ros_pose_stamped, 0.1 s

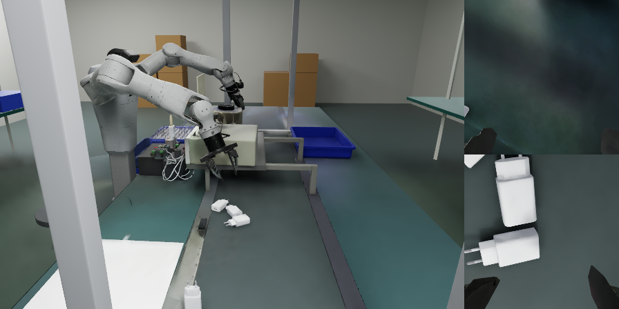R 554 -404 161, 39 -12 -91, 85 43 31, 58. L 561 495 253, 40 21 -89, 46 -89 0, 67. Camera 645 -1523 624, -7 94 -32, 100 7 -1
right_pose: {position: {x: 0.5535, y: -0.4040, z: 0.1608}, orientation: {x: 0.533, y: 0.820, z: 0.056, w: 0.202}}
right_gripper: {position: 0.0585}
left_pose: {position: {x: 0.5611, y: 0.4950, z: 0.2532}, orientation: {x: -0.945, y: -0.232, z: -0.225, w: 0.054}}
left_gripper: {position: 0.0669}

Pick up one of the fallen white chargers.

right_pose: {position: {x: 0.5552, y: -0.3932, z: 0.1066}, orientation: {x: 0.506, y: 0.842, z: -0.012, w: 0.188}}
right_gripper: {position: 0.0599}
left_gripper: {position: 0.0659}
